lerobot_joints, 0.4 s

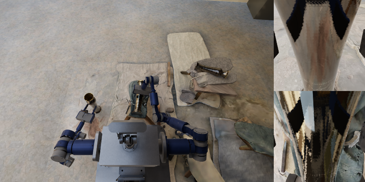R joints -51 120 96 -69 -19 103 15, 492 -56 336, 7 17 -98, -11 -98 -17, 86. L joints -69 -68 108 -70 -12 -38 -6, 474 442 164, 95 -27 -14, -27 -96 1, 86. Camera -120 -44 1502, 50 1 -87, 0 -100 -1
{"right_j1.pos": -51.1, "right_j2.pos": 120.3, "right_j3.pos": 95.7, "right_j4.pos": -69.0, "right_j5.pos": -19.1, "right_j6.pos": 102.8, "right_j7.pos": 15.4, "right_grip.pos": 100, "left_j1.pos": -69.2, "left_j2.pos": -67.7, "left_j3.pos": 107.7, "left_j4.pos": -70.0, "left_j5.pos": -11.7, "left_j6.pos": -37.7, "left_j7.pos": -5.9, "left_grip.pos": 100}

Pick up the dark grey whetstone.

{"right_j1.pos": -51.5, "right_j2.pos": 120.4, "right_j3.pos": 95.1, "right_j4.pos": -73.5, "right_j5.pos": -19.8, "right_j6.pos": 106.4, "right_j7.pos": 15.5, "right_grip.pos": 100, "left_j1.pos": -64.6, "left_j2.pos": -66.5, "left_j3.pos": 105.4, "left_j4.pos": -76.7, "left_j5.pos": -11.6, "left_j6.pos": -35.1, "left_j7.pos": -5.4, "left_grip.pos": 100}
